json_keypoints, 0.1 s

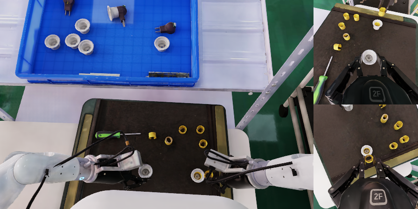R 418 -191 106, 13 38 -91, 94 -33 0, 23. L 416 21 90, 20 -63 -75, -95 -31 1, 47. Camera 222 -29 1033, 43 3 -90, 7 -100 0
{"right": {"points": [402.1, -236.3, 216.3, 397.8, -183.4, 106.5, 438.6, -197.8, 106.4]}, "left": {"points": [392.6, 96.4, 179.8, 384.3, 10.1, 90.2, 448.2, 31.2, 89.2]}}

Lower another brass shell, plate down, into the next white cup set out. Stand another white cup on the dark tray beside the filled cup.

{"right": {"points": [402.2, -236.1, 216.3, 403.7, -185.3, 106.5, 432.7, -195.6, 106.5]}, "left": {"points": [397.5, 21.9, 176.9, 396.0, -62.6, 87.9, 445.3, -47.6, 87.8]}}
